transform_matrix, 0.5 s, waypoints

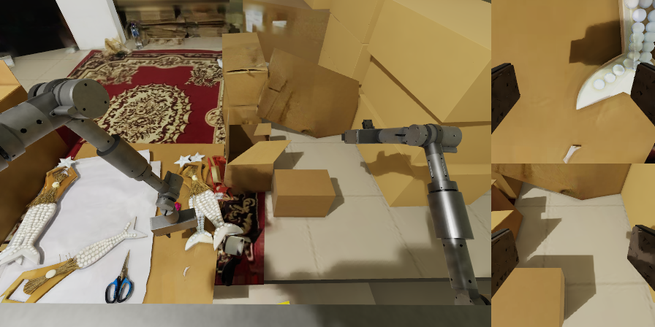R 736 -403 408, 76 1 -65, 3 -100 2, 78. L 518 251 100, 21 9 -97, 29 -96 -2, 78. Base. Camera 83 1 956, 68 -1 -73, 0 -100 1
right matrix: 0.654 0.025 0.756 0.736 0.032 -0.999 0.006 -0.403 0.756 0.020 -0.654 0.408; gripper: 0.078
left matrix: 0.932 0.292 0.214 0.518 0.280 -0.956 0.086 0.251 0.230 -0.021 -0.973 0.100; gripper: 0.078
base: 0.000 0.000 0.000

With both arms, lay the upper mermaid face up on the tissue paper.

right matrix: 0.654 0.026 0.756 0.736 0.032 -0.999 0.007 -0.403 0.755 0.020 -0.655 0.408
left matrix: 0.840 0.425 0.337 0.598 0.395 -0.905 0.156 0.121 0.372 0.002 -0.928 0.107
base: 0.000 0.000 -0.001
